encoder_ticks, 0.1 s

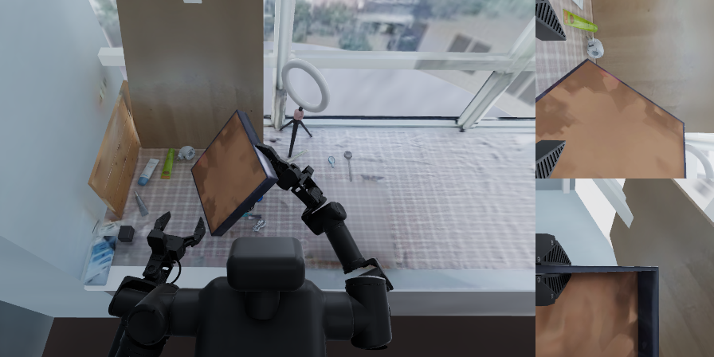R joints -20 -20 23 -90 -158 29 -4, 558 19 322, 55 74 39, -25 59 -77, 8. L joints 53 24 23 -151 32 19 1, 370 263 193, 95 -17 -26, -17 -99 2, 108. Camera -128 -1 1215, 53 -1 -85, 0 -100 2
1821,1816,2308,1023,248,2376,2001,8,2652,2318,2305,327,2407,2268,2057,108

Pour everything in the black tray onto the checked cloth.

1815,1825,2305,1068,218,2415,2021,0,2652,2318,2305,327,2407,2268,2057,108
